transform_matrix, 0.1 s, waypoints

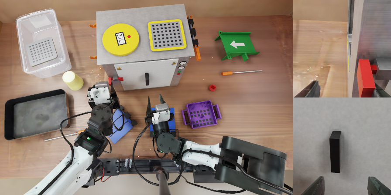R 248 1 173, 99 16 -3, 16 -99 1, 39. L 304 188 170, 96 8 -27, 8 -100 1, 45. Camera 64 30 783, 30 0 -96, -2 -100 -1
right matrix: 0.028 0.161 0.986 0.248 0.012 -0.987 0.161 0.001 1.000 0.007 -0.030 0.173; gripper: 0.039
left matrix: 0.270 0.084 0.959 0.304 0.030 -0.996 0.078 0.188 0.962 0.007 -0.272 0.170; gripper: 0.045

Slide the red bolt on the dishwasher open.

right matrix: 0.001 0.093 0.996 0.243 0.004 -0.996 0.093 0.023 1.000 0.004 -0.002 0.169; gripper: 0.038
left matrix: 0.255 0.085 0.963 0.304 0.021 -0.996 0.082 0.203 0.967 0.000 -0.256 0.172; gripper: 0.044
